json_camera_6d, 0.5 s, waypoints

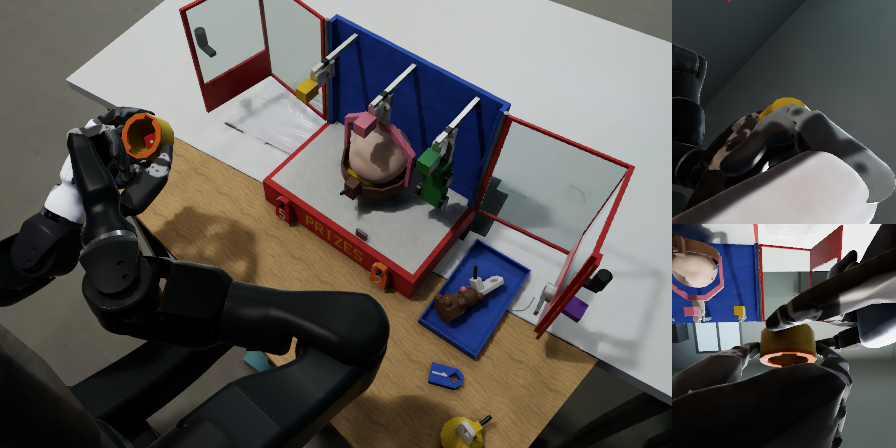R -238 -104 714, 50 -56 66, -86 -44 26, 55, tips -23 96 167, -25 170 181, -27 98 112, -47 103 114, -63 103 107. L -243 -105 729, 80 -7 -59, -4 -100 6, 55, tips 48 99 159, 49 175 163, 42 111 102, 62 113 95, 78 117 89. Camera 821, 0 -54 -84
{"right": {"position": [-0.238, -0.104, 0.714], "rotation": [-0.142, 0.697, 0.703, -0.857, -0.442, 0.265], "gripper": 0.055, "thumb": [-0.023, 0.096, 0.167], "index": [-0.025, 0.170, 0.181], "middle": [-0.027, 0.098, 0.112], "ring": [-0.047, 0.103, 0.114], "little": [-0.063, 0.103, 0.107]}, "left": {"position": [-0.243, -0.105, 0.729], "rotation": [0.592, 0.021, 0.806, -0.045, -0.997, 0.059], "gripper": 0.055, "thumb": [0.048, 0.099, 0.159], "index": [0.049, 0.175, 0.163], "middle": [0.042, 0.111, 0.102], "ring": [0.062, 0.113, 0.095], "little": [0.078, 0.117, 0.089]}}

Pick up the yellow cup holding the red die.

{"right": {"position": [-0.238, -0.104, 0.714], "rotation": [-0.142, 0.697, 0.703, -0.857, -0.442, 0.265], "gripper": 0.068, "thumb": [-0.023, 0.096, 0.167], "index": [-0.025, 0.170, 0.181], "middle": [-0.027, 0.098, 0.112], "ring": [-0.047, 0.103, 0.114], "little": [-0.063, 0.103, 0.107]}, "left": {"position": [-0.243, -0.105, 0.729], "rotation": [0.592, 0.021, 0.806, -0.045, -0.997, 0.059], "gripper": 0.011, "thumb": [0.048, 0.099, 0.159], "index": [0.049, 0.175, 0.163], "middle": [0.042, 0.111, 0.102], "ring": [0.062, 0.113, 0.095], "little": [0.078, 0.117, 0.089]}}
